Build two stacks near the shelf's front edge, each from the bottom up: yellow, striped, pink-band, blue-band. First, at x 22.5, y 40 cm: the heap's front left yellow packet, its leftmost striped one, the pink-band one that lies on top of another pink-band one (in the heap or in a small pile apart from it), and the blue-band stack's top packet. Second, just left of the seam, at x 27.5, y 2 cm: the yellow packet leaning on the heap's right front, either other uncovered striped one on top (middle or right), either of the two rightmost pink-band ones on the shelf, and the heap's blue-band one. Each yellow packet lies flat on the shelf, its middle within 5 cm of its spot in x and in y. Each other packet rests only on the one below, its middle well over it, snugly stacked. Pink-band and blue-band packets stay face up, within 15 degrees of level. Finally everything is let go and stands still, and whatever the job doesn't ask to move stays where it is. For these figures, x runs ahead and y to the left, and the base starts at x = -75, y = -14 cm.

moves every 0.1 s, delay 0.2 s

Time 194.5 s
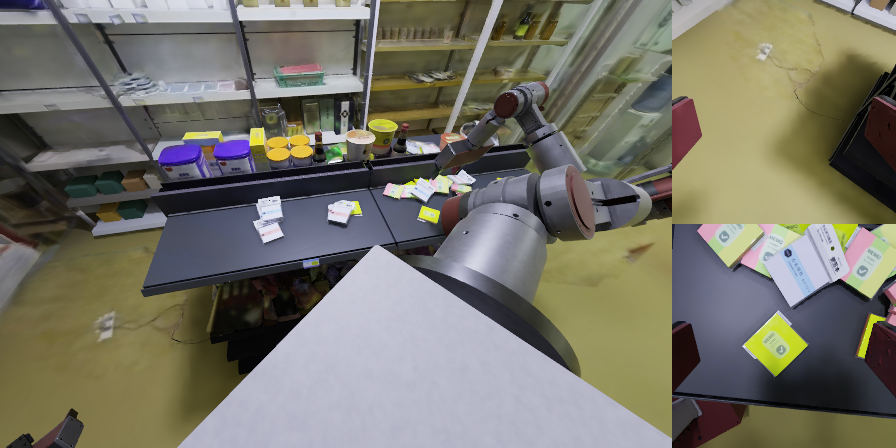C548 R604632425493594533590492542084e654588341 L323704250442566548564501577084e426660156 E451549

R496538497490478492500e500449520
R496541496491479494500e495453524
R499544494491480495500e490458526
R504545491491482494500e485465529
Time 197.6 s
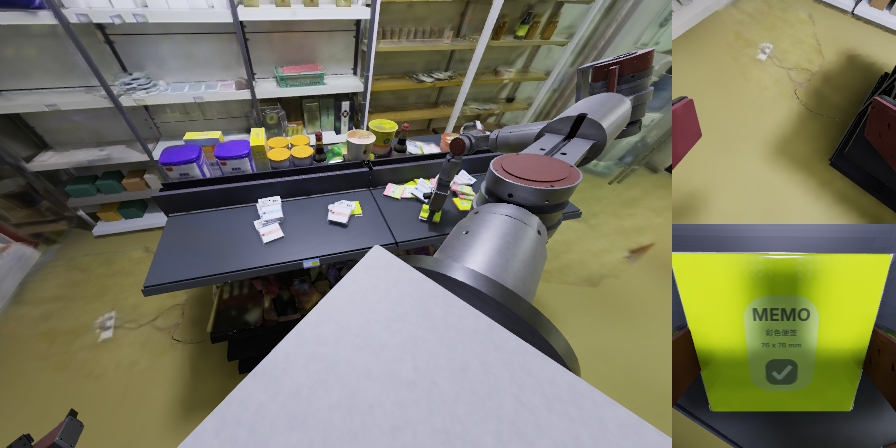C548 R607674419502600500542499591076e645553365 L323704250442566548564501577084e426660156 E451549

R500486500
R500486500
R500487500500500501490
R501487500
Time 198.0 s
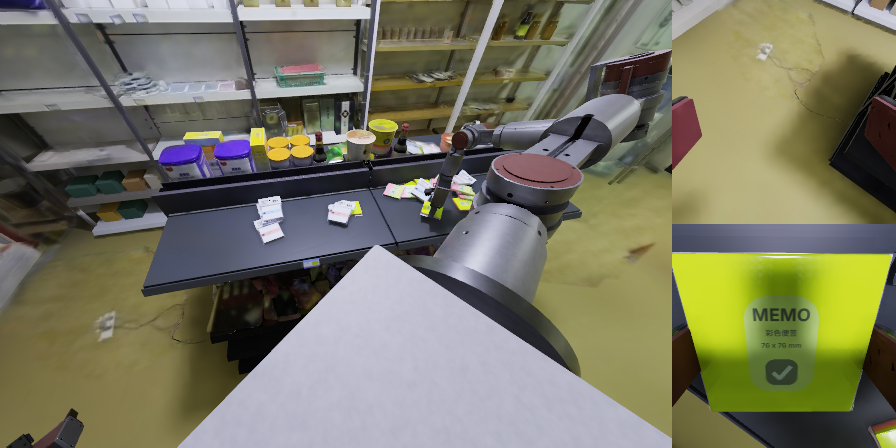C548 R607668419502600500542499591076e647553363 L323704250442566548564501577084e426660156 E451549

R501487500
R500487500
R500486501
R500486501500500501490
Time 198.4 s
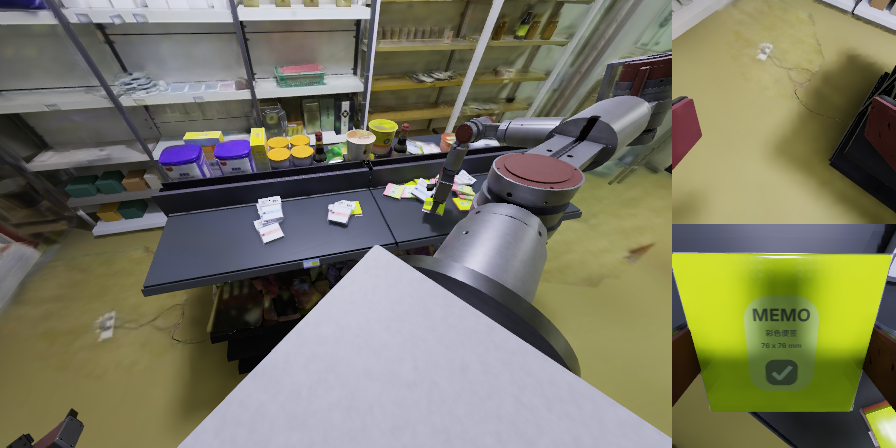C548 R607663419502600500542500591076e649554360 L323704250442566548564501577084e426660156 E451549

R500493500
hold
hold
hold
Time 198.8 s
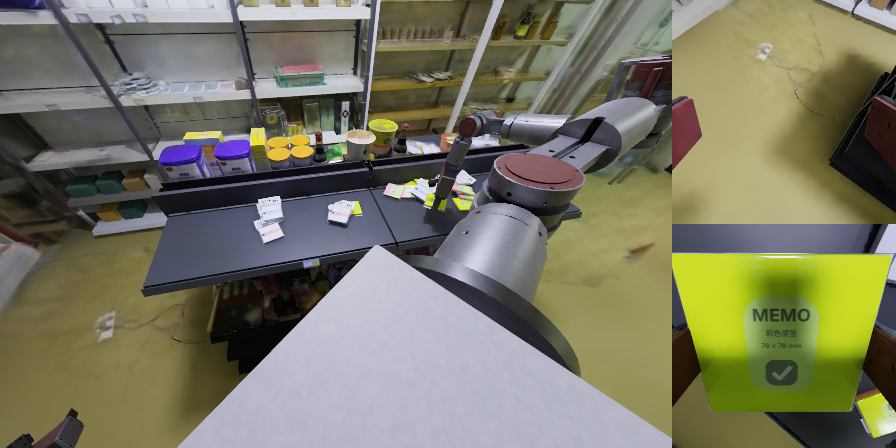C548 R607659420501600500542500591076e649554359 L323704250442566548564501577084e426660156 E451549

R496500501500498500490e499500502
R486500506500493500490e493502511
R471501511500486499490e485503522
R455502515500478499490e476505533
R441502516500472499490e467507541
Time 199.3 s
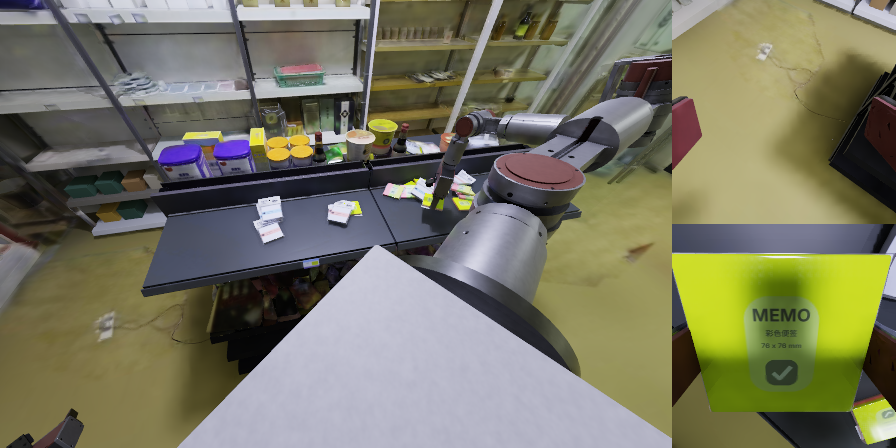C548 R598660423501600500527500596076e643555367 L323704250442566548564501577084e426660156 E451549

R428503515500467499490e457508546
R415504511499462499490e447510550
R405503504499460499490e438512549
R398503496499457499490e430512546
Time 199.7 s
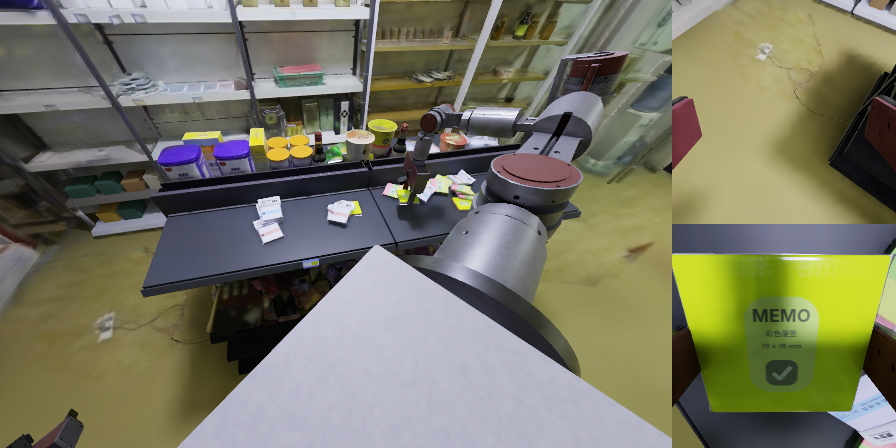C548 R571660429502600500482500598076e628558382 L323704250442566548564501577084e426660156 E451549

R391503487499455500490e421513541
R390502475499454500490e417514534
R392501465500454500490e415515525
R395500455500456501490e414514516
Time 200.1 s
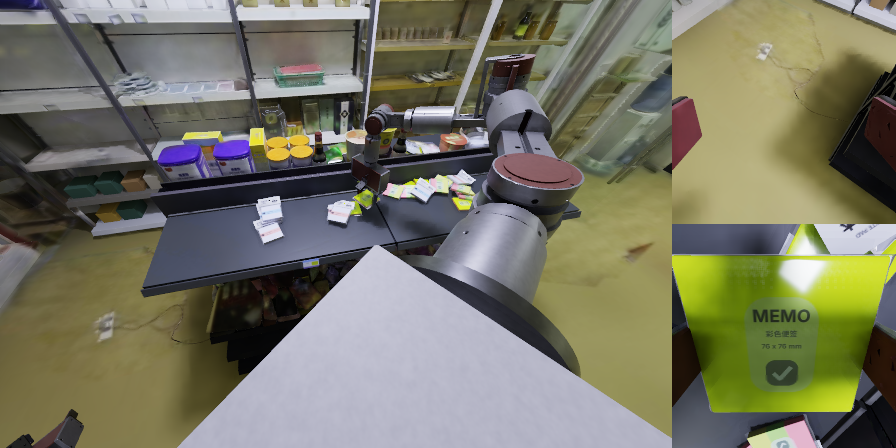C548 R525661425502600501424501565076e597564399 L323704250442566548564501577084e426660156 E451549

R401499446499457501490e414513507
R410498440499459501490e418513499
R422497438499462501490e425512493
R432496438500466501490e432510488
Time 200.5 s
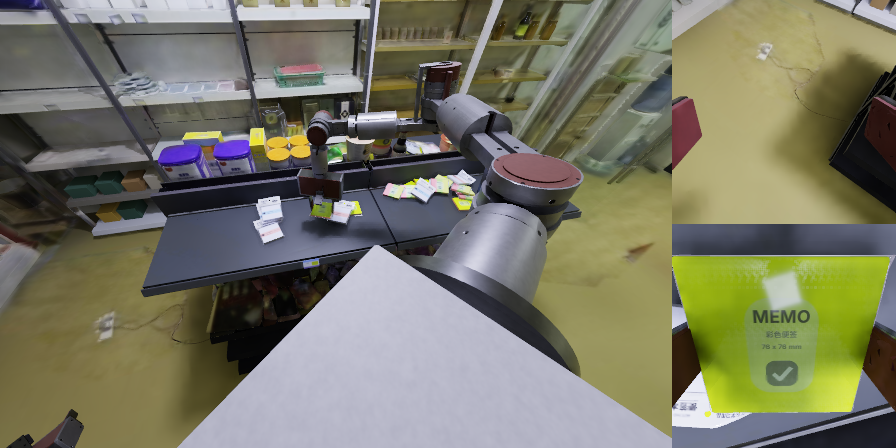C548 R483661404500600501400500505076e563569404 L323704250442566548564501577084e426660156 E451549

R446496445500472501490e444507486
R459496453499477501490e456506486
R471497463500484501490e468504488
R484498479500491500490e482502493
